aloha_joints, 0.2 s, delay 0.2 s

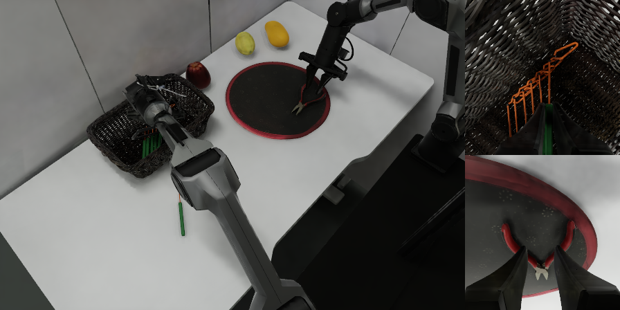R joints -3 116 -70 23 55 67, 352 -260 36, -5 35 -94, -99 -11 1, 29. L joints -11 148 -135 -11 64 41, 559 139 41, 25 -27 -93, -72 -70 2, 7. Camera -14 451 839, 38 -39 -84, -71 -71 1
[-0.196, 2.577, -2.357, -0.192, 1.113, 0.722, 0.07, -0.054, 2.019, -1.227, 0.402, 0.964, 1.169, 0.29]

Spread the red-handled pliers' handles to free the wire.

[-0.194, 2.584, -2.342, -0.199, 1.087, 0.725, 0.00, -0.052, 2.008, -1.240, 0.390, 0.979, 1.182, 0.71]
